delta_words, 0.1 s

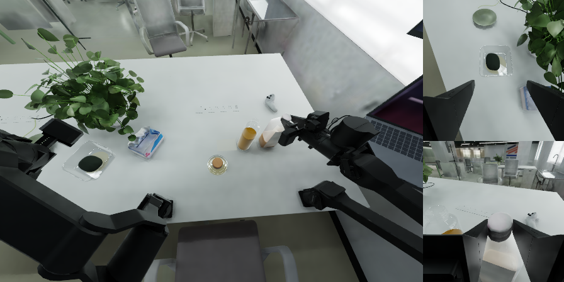R 295 389 301, -41 27 87, 91 -1 42, 30. L -439 320 119, -55 78 29, 43 -3 90, 78. Camera 603, 0 88 47, 100 0 0

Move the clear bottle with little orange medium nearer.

R left 1 down 4 tipaway 0 close 30 L close 1
